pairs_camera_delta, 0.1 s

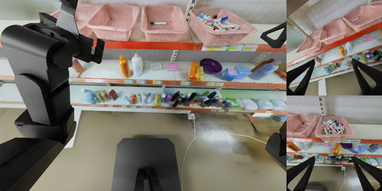R 452 -198 296, 1 -53 85, 100 0 -1, 99. L -188 -188 300, 0 -62 78, 91 33 26, 99. Base. Camera 338, 0 -50 -87

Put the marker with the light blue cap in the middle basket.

R: position x=+0 y=+0 z=+0 rotation rx=+0.1 ry=+0.0 rz=+0.1 | L: position x=+0 y=+0 z=+0 | base forward=+10 left=+2 turn_left=+0.0
